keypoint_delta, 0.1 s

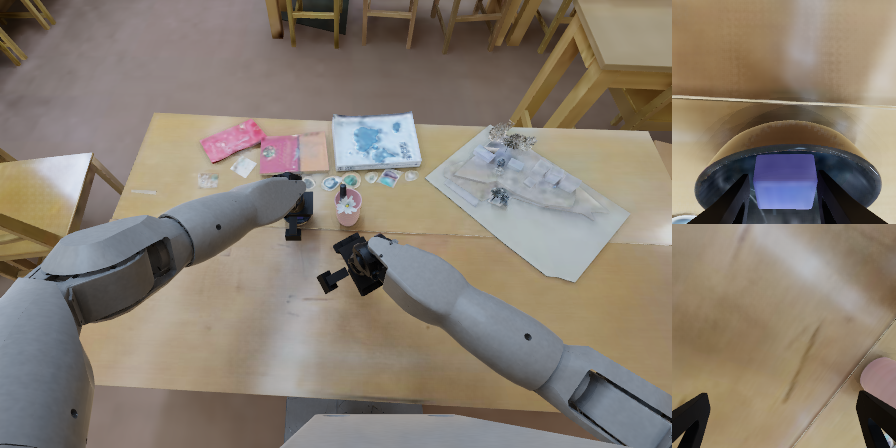R 42 783 278, -13 97 22, -48 -25 84, 88. L -119 875 489, 0 97 26, -100 0 0, 41. Base. Head 0 63. Camera 902, -1 89 45, 100 1 0

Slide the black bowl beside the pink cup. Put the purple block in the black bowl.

R500500500502501496498499504 L501493494495500499504501498 B500500500
